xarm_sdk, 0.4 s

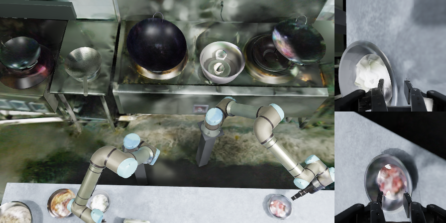R -681 -606 115, -10 58 -81, 15 -79 -59, 36. L -350 656 20, 54 -20 -81, -77 28 -58, 36. Camera -858 336 2160, 45 -15 -88, -32 -95 0
right.set_servo_cartesian([-681.4, -605.6, 114.9, -143.6, -0.5, 10.3])
right.set_gripper_position(349)
left.set_servo_cartesian([-349.6, 655.7, 19.5, -144.5, -0.1, -110.0])
left.set_gripper_position(351)

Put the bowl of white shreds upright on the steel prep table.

right.set_servo_cartesian([-681.4, -605.6, 114.9, -143.6, -0.6, 10.2])
right.set_gripper_position(351)
left.set_servo_cartesian([-359.4, 659.1, 90.6, -144.8, 0.0, -110.0])
left.set_gripper_position(350)
